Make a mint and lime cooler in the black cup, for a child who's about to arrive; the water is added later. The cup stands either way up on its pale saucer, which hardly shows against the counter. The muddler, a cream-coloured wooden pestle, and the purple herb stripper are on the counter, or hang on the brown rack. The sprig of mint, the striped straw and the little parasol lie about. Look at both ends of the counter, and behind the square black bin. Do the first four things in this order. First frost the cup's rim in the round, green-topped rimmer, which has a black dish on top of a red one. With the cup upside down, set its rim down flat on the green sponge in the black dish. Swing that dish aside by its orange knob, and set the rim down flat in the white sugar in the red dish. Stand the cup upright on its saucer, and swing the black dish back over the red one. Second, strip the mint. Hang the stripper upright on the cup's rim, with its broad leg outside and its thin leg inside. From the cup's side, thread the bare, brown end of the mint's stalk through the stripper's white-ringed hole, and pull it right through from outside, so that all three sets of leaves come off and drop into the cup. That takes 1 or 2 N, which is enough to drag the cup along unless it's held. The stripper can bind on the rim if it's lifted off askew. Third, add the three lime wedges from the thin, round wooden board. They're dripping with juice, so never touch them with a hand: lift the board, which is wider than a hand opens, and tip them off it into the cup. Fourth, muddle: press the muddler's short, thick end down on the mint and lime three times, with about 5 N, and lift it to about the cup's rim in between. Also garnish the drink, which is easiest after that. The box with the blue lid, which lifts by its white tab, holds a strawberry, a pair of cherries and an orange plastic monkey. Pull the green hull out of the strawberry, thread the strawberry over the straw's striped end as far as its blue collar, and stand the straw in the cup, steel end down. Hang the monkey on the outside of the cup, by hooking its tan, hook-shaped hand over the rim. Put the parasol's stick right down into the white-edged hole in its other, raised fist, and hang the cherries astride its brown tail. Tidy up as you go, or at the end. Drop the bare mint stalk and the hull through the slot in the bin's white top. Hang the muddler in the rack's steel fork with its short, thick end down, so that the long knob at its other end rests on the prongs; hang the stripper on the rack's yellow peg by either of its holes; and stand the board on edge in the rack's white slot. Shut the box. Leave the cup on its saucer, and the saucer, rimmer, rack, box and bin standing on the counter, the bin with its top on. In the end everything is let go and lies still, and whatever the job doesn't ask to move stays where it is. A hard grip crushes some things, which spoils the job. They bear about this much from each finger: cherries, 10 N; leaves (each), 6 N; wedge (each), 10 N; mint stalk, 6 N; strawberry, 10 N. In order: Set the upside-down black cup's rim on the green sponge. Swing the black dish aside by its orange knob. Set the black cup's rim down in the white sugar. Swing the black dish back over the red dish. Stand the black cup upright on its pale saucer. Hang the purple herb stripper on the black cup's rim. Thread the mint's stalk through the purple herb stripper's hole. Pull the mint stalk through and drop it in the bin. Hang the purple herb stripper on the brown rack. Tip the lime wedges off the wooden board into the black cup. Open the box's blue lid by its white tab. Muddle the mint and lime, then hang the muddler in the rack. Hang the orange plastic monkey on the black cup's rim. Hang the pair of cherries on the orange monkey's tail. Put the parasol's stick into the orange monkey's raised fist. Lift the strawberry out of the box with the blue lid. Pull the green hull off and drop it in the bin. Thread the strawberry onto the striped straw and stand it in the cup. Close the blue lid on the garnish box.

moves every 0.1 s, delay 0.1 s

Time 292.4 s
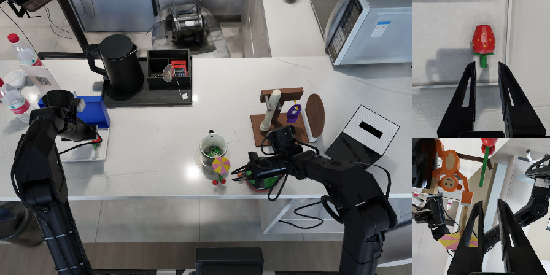C561 R514702328416554497518522404015 L398709365504595532600495503021

hold
hold
L501511503500500500521
L501520505500500501521
L502524505499499501511
L502520503
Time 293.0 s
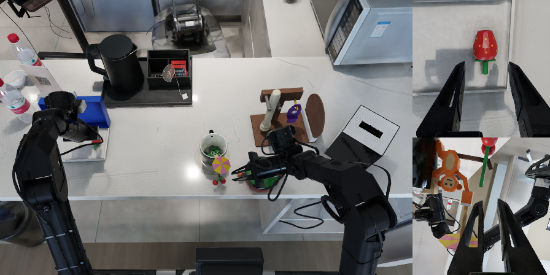C561 R514702328416554497518522404015 L398713367503594533600495504041

L502516503
L502513503
L502512502
L502510502
L502509502
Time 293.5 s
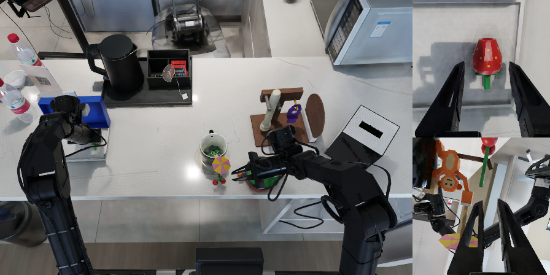C561 R514702328416554497518522404015 L398719368503595532600495504042

L502509503
L502509502
L502507501
L502504501
L501502501
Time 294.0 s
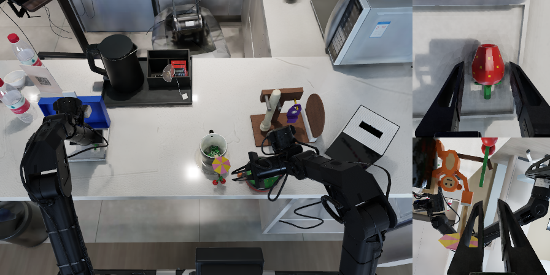C561 R514702328416554497518522404015 L398722369503595532600495504042

L501502500
hold
hold
L501500500500500500484
L501500500500500500484
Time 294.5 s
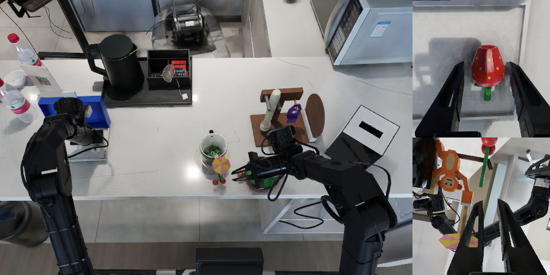C561 R514702328416554497518522404015 L398722369503595532600496504038

L501500500500500500492
hold
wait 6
R503501504504504497507 L500494500
R505503507507508493507 L500487500
R508500508510510492500 L502476502
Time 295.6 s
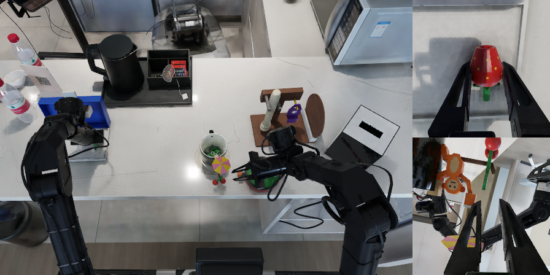C561 R515703330418557502515525404019 L399722369503595531600495504029

R509497509511511492500 L505466504
R510495509509511494500 L517470508504499499500
R508494507508510496500 L529478512505498498500
R508496506507509497500 L535485511504498497500
R508495505507509497500 L536488511504499497500
